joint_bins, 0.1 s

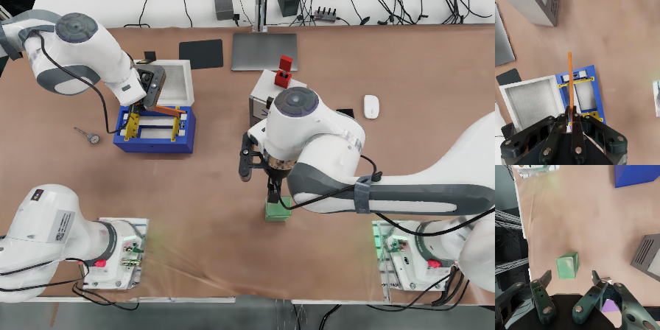R joints 46 -2 22 -127 10 125 -21, 157 -25 242, -14 3 -99, 98 -10 -15, 85. L joints 82 56 -111 -143 62 108 39, 428 371 239, 15 1 -99, -96 24 -15, 6. Camera -16 32 933, 31 2 -95, 0 -100 -2

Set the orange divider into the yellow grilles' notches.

131 124 131 122 124 131 129 254 126 123 134 133 125 127 126 1
